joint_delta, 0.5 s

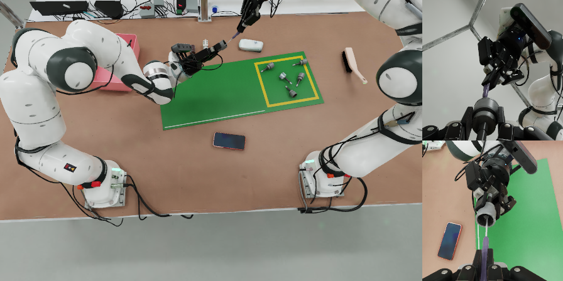R joints 38 7 -9 -91 29 96 -66, 450 -117 429, -25 39 -89, 97 9 -23, 10. L joints -28 32 -13 -123 -138 79 108, 428 -39 361, 10 -81 58, -59 42 69, 32. Camera -174 26 1018, 31 -2 -95, -4 -100 1

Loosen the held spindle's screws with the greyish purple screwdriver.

R516433513416453588422490 L521524474529521500293468
